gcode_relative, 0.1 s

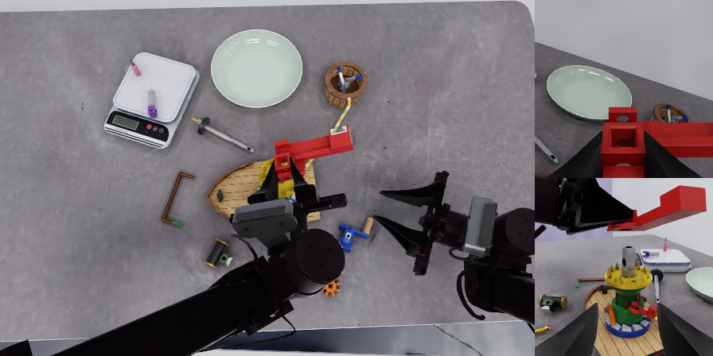R 298 -175 154, 34 94 0, 94 -34 1, 41. L 350 -13 200, 98 3 -22, 10 -94 32, 25. Camera 148 13 748, 32 0 -95, 0 -100 0

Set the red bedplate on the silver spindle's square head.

T1 G91 G1 X0.0 Y0.0 Z0.0 A0.0 B0.0 C0.0 S39.6
T2 G91 G1 X1.1 Y-0.2 Z-5.6 A4.1 B-0.5 C-0.2 S0.0
